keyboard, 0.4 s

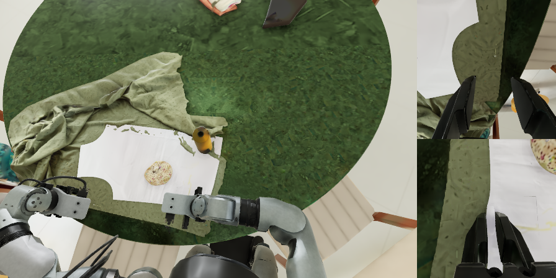R -143 693 50, -57 82 7, 15 3 99, 9. L -431 626 61, 2 100 5, -23 6 -97, 40. Camera 712, -9 93 36, 100 9 0

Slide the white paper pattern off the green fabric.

R> d48 w5 q4 l1 x9
